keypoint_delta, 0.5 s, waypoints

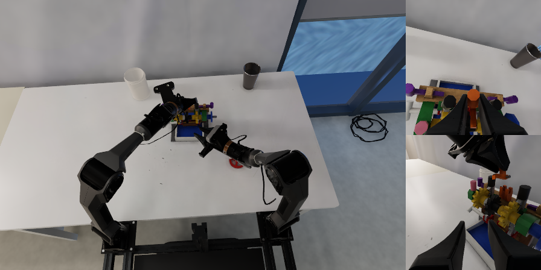R -34 817 470, -79 19 59, 59 -3 80, 29. L -104 759 582, 20 64 74, 94 -33 3, 14. Camera 979, -2 87 49, 100 3 0

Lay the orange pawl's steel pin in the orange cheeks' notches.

R500500500497500496503500503 L505512500493502500520493502
